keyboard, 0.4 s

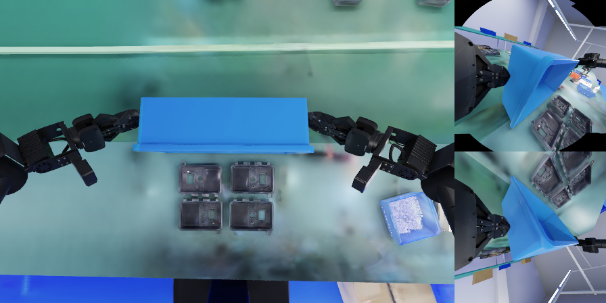R 193 685 140, -79 44 43, -16 -82 55, 0. L -245 685 145, 80 44 42, -17 83 -54, 0. Camera 881, -3 100 7, 100 3 0

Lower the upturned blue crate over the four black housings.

R> d2 r8 s21 i7 q3 l1 L> a4 r7 s21 i7 e2 j1
